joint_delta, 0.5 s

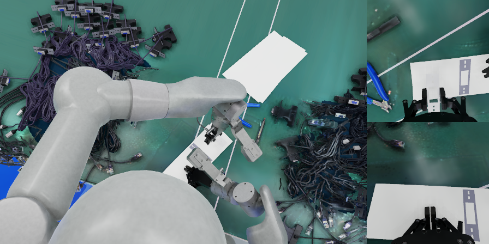R joints -8 21 -31 -103 -12 26 43, 303 35 14, 25 72 -64, 95 -32 0, 2. L joints -77 4 108 -64 -11 30 -64, 429 -16 50, 0 0 -100, -87 48 0, 22. Camera 73 -26 1044, 34 12 -93, 32 -95 0

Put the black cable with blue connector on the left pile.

R483581548382514583558519 L483508496483498506489488
